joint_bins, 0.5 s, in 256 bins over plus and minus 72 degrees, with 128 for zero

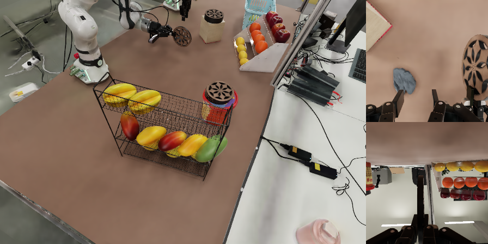R joints 68 36 23 -130 -100 79 -17, 266 -58 140, 100 7 0, -7 100 0, 10. L joints -34 5 -26 -128 5 134 -68, 278 63 200, 4 -2 -100, 8 -100 3, 49. Camera 855 -1143 871, -23 54 -81, 88 47 6

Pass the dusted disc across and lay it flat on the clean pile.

129 128 127 128 128 128 128 0 125 143 128 154 135 115 124 147
